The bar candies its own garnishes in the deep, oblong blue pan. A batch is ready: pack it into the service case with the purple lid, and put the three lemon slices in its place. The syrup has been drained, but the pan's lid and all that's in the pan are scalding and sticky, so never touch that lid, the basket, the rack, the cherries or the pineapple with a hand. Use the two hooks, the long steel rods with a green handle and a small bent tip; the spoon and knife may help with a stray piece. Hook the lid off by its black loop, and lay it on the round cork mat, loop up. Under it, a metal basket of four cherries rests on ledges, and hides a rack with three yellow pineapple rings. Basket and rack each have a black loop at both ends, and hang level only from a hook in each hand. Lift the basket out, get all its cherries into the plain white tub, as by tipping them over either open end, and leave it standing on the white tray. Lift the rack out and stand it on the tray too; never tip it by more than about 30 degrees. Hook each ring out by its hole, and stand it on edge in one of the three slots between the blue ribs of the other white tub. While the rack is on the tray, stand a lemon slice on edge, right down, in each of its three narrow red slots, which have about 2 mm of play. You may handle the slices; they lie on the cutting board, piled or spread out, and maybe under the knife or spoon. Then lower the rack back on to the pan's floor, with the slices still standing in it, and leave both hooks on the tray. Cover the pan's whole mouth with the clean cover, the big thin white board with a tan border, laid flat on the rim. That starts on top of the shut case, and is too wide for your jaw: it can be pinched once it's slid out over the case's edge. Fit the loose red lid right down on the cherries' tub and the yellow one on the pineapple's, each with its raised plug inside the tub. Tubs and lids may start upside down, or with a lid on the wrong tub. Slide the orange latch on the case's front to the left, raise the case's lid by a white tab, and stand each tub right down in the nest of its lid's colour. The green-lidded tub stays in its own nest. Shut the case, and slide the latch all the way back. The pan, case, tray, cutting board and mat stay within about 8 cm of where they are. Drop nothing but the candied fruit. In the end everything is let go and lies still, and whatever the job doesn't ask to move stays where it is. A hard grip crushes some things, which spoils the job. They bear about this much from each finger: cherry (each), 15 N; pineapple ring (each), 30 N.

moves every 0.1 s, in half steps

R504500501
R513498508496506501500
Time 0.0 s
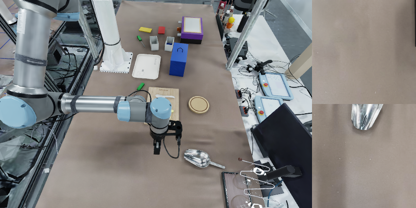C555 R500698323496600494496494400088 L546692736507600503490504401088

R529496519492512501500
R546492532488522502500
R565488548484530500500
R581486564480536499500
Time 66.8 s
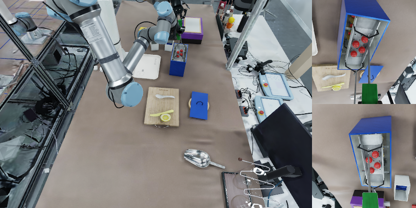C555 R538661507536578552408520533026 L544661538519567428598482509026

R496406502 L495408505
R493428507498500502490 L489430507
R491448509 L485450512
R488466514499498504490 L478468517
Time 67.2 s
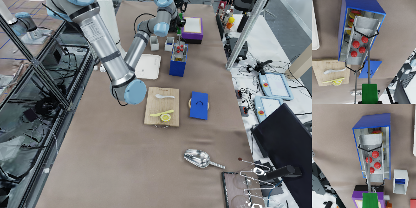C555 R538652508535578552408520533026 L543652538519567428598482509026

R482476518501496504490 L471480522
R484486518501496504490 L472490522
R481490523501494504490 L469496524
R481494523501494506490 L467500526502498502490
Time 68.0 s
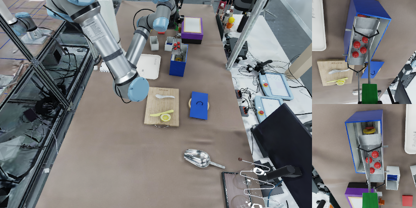C555 R533648513530579553406516529026 L536649544519568429598482510026

R473500530501494506490 L459504529
R473500530501494506490 L459506529
R473500530501494506490 L459506529
R473500530501494506490 L459506529502498500490
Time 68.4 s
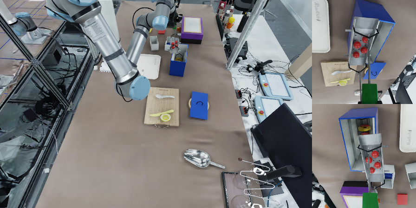C555 R531648516527579554405515527026 L532649547519568429598482510026

R473500530501494506490 L459504529
R473500530501494506490 L459504527
R473500530501494506490 L459504529
R473500530501494508490 L459504529
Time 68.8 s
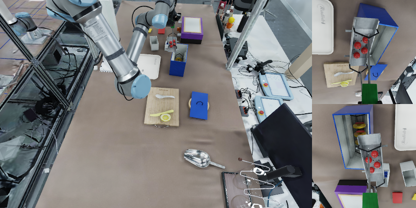C555 R527647520524580555404512525026 L526649551520568430598482511026

R473500530501494508490 L459504529
R475500529501494508490 L459504529
R475502529501494506490 L459504529502500500490
R475502529501496506490 L459506529
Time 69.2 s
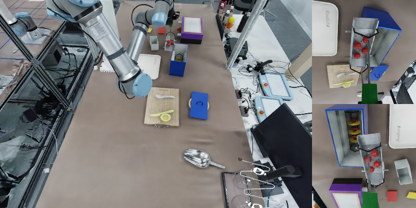C555 R525647523520580556403509522026 L522649555520568430598482511026

R474504532501496506490 L457506530502498500490
R475504529499496506490 L459508527
R476506531499496506490 L459508527502496500490
R476508531499498506490 L459510527
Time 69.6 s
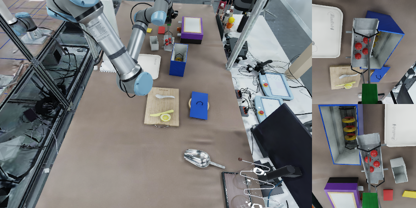C555 R522647526518580556402507521026 L517649558521569430598482511026

R476510531501498506490 L459512529502494502490
R475510529501498506490 L461512527502494502490
R477514529501500506490 L463516527500494502490
R477518529499500506490 L463518527500494500490
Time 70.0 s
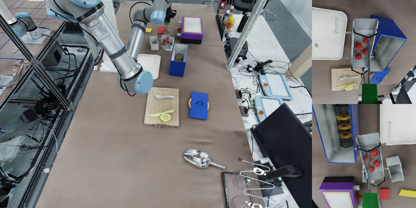C555 R519648530516581557402505520026 L512651561522569431597482514026

R477520529499500506490 L463522527
R479522527499500506490 L465522525500494500490
R479526527499500506490 L465526525
R479530527501500506490 L467528522500494500490
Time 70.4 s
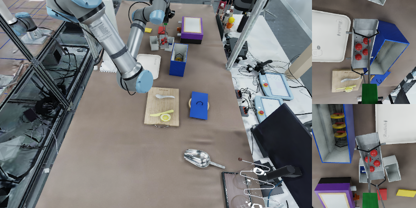C555 R517650533514581557402503520026 L509653564524569432597482516026

R481532527501500506490 L467532522
R481534527 L469532522500494500490
R481534527499500506490 L469532522
R481536525 L469534522
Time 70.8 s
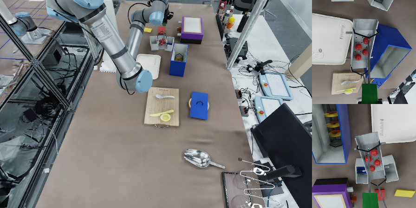C555 R515653536512581557402501520026 L505656567525569432597482518026

R481536525 L469534522500496500490
R481534525499500504490 L471534522
R481534525 L471534522500494500490
R481534525501500506490 L470536520
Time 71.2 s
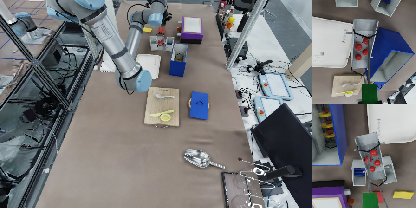C555 R513657538511582556402499520026 L501660569527569433596482519026

R481536527 L470536520
R481534525 L470534520500494500490
R486528520 L476526515
R486526518499500504490 L478524515
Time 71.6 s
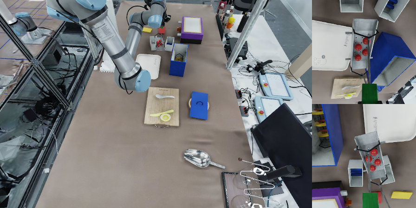C555 R511660541510582557402498520026 L498664572528569433596482522026

R488526516 L480522515
R488526516 L480522515
R488524516 L480524515500496500490
R488524516501500504490 L480522515
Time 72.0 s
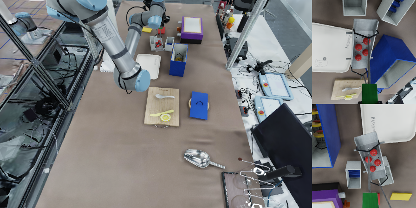C555 R509663543509582556402497520026 L496667573529569434596482523026

R488522516 L481522512
R490518513 L485518510
R490518513 L485516510
R491516511 L487514508
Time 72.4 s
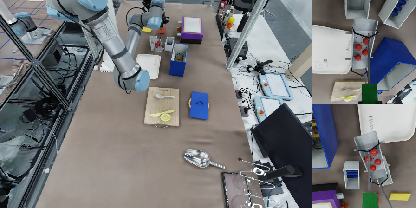C555 R508665545508582556402496520026 L494669574530569434595482524026

R491516511 L487514508
R491516509498500502490 L489514507500498500490
R493514509 L489514507
R493514509 L491512507
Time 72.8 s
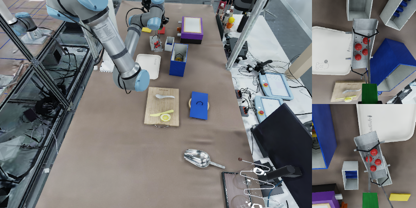C555 R507667546507582556402495520026 L493670575530569434595482525026

R493512507 L491512507
R495512507 L493510507
R495510507 L493510507
R495510507 L493510507
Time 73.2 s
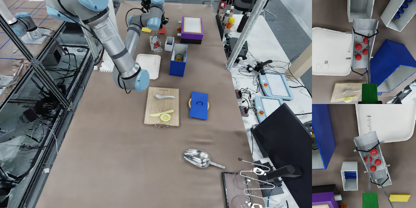C555 R507668546507583556402495520026 L492671576531569434595482525026

R495510507 L493510505
R495510507 L493510505500498502490
R495508507500500502490 L495510505
R495508505 L495510505
